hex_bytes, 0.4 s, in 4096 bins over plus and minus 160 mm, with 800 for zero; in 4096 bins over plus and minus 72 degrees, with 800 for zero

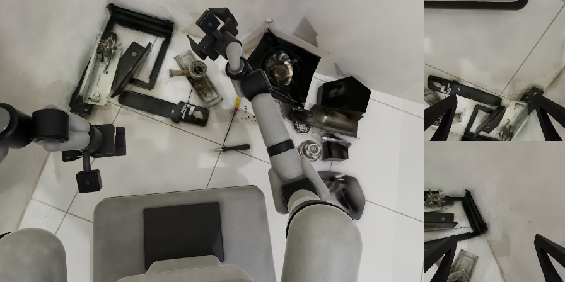R 22 637 495, -61 27 75, 63 -40 66, 89. L -212 661 142, 3 100 -1, -99 3 -12, 89. Camera 937, 8 97 25, 100 -8 0

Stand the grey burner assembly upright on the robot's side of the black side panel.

2205A08BC6DB60DA8B03080080080080080080001E
